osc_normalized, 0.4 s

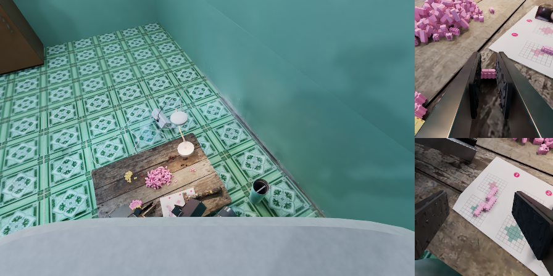R 325 169 54, 40 58 -71, 82 -57 -1, 58. L 371 279 19, 73 -51 -45, -57 -82 0, 13. Base. Camera 63 3 984, 60 1 -80, 0 -100 -1

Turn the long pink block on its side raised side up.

[0.000, 0.000, 0.000, 0.000, 0.000, 0.000, -0.21, 0.002, -0.001, -0.019, -0.001, -0.005, -0.001, 0.83, 0.000, 0.000, 0.000]
